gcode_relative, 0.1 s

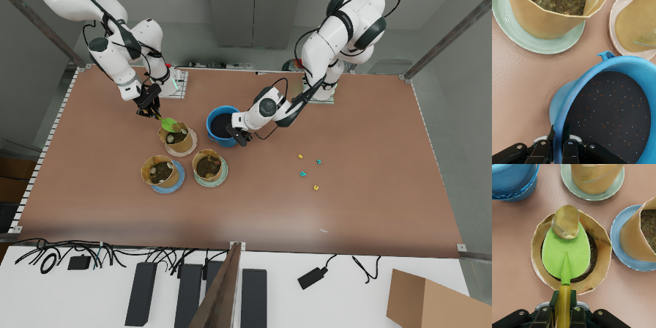R 365 -428 241, 17 17 -97, 89 -44 8, 17. L 420 -22 165, -14 -37 -92, -62 -69 37, 11. Camera 875 27 1047, -31 0 -95, -3 100 1

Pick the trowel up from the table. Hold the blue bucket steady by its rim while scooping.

T1 G91 G1 X0.9 Y-3.0 Z-2.5 A-0.1 B0.1 C-0.3 S0.1
T2 G91 G1 X0.0 Y0.0 Z0.0 A0.0 B0.0 C0.0 S0.1
